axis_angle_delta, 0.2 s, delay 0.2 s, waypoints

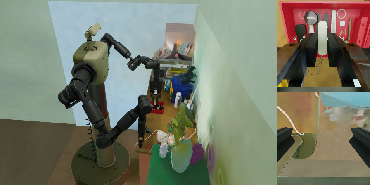R 394 -409 111, -2 2 -100, 0 -100 -2, 78. L 465 66 86, 0 -3 -100, -100 3 0, 14. Camera 472 -1314 1110, -9 82 -56, 99 10 0

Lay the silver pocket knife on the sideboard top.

left position: 0.0 0.0 2.1; rotation: -0.55 -0.30 -0.78 1.2; gripper: 0.6
